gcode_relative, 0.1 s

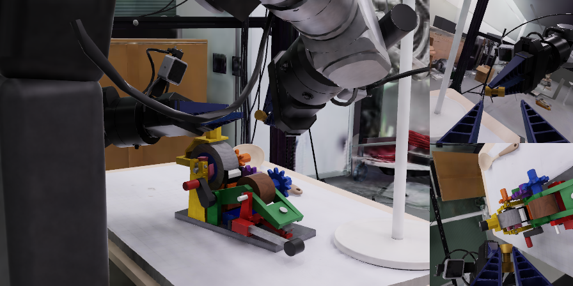R 273 -100 224, 24 85 -47, -12 -45 -88, 15. L 232 -53 229, 55 -81 22, -81 -45 37, 47. Camera -261 -909 385, 47 86 -21, 88 -48 0

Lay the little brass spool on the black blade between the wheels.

T1 G91 G1 X-0.9 Y0.4 Z0.4 A0.1 B0.2 C0.1 S0.0
T2 G91 G1 X0.0 Y0.0 Z0.0 A0.0 B0.0 C0.0 S48.3
